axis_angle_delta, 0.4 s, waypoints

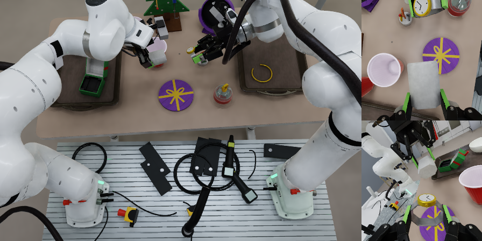R 411 -48 179, -32 91 -28, 87 16 -46, 59. L 390 120 206, 6 -23 -97, -97 -26 0, 51. Camera -223 25 1105, 38 -1 -93, -6 -100 -1

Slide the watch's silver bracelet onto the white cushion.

right position: 0.4 6.2 1.5; rotation: 0.73 -0.68 -0.01 26.4; gripper: 1.9
left position: 0.0 0.0 0.0; rotation: 0.33 0.85 -0.42 0.1; gripper: 1.0
